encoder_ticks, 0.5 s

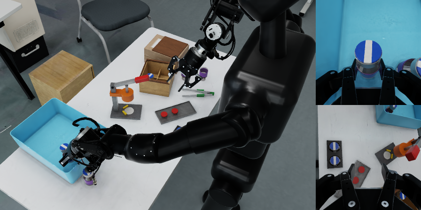R joints 121 -27 -31 121 99 -22 14, 313 -24 223, 35 43 -83, 93 -12 34, 56. L joints -57 20 -31 -24 -69 33 8, 563 368 43, 58 -3 -82, -8 -100 -2, 42. Camera -55 756 1068, 33 -58 -75, -86 -50 1
3421,1738,1690,3426,3173,1796,2204,56,1397,2279,1696,1776,1259,2420,2144,42

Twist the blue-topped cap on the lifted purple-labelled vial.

3424,1739,1687,3427,3174,1799,2202,56,1392,2268,1700,1801,1263,2414,2156,57
